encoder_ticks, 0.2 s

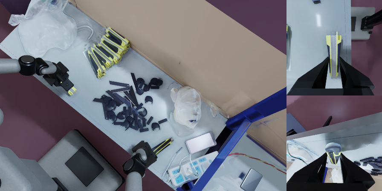R joints -58 59 -90 -102 -70 -10 -47, 397 -254 21, 36 -21 -91, 20 97 -14, 36. L joints -13 85 -34 -130 -2 24 -56, 339 261 39, -1 -23 -97, -100 -1 1, 30. Camera 318 -282 1368, 17 17 -97, 71 -71 0
1384,2718,1028,886,1247,1937,1518,36,1904,3012,1664,573,2024,2317,1415,30

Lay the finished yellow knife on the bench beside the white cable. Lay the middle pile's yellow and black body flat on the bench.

1386,2716,1026,888,1239,1936,1524,0,1913,3005,1662,578,2011,2317,1427,0
